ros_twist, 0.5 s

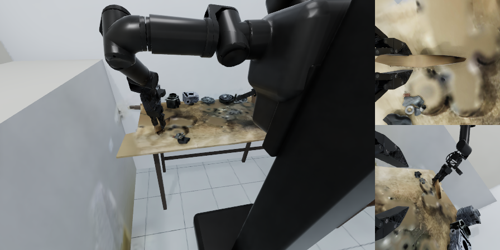R 359 -41 185, -3 94 -33, 84 -16 -53, 84. L 302 475 53, 21 -12 -97, -47 -88 1, 30. Camera -447 413 555, 82 -12 -55, -15 -99 0

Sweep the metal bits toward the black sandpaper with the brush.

right_twist: {linear: {x: 0.000, y: 0.000, z: 0.000}, angular: {x: 0.00, y: 0.00, z: 0.00}}
right_gripper: {position: 0.085}
left_twist: {linear: {x: 0.004, y: 0.001, z: -0.030}, angular: {x: 0.00, y: 0.00, z: 0.00}}
left_gripper: {position: 0.026}
